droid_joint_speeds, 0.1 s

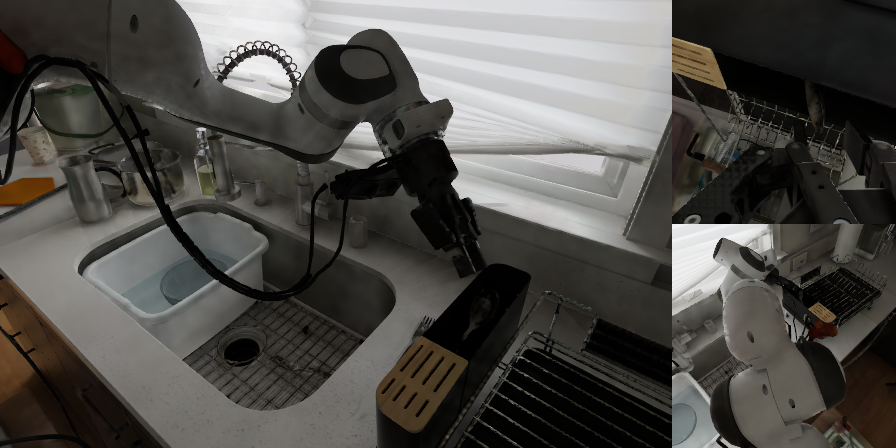R joints 3 24 -29 -86 -38 108 72, 575 -401 233, -26 -69 -67, 94 -2 -34, 30. Camera 141 -556 563, 64 56 -52, 65 -76 -2

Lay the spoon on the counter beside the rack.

[-0.08, -0.01, -0.02, -0.17, -0.01, 0.20, -0.02, 0.64]
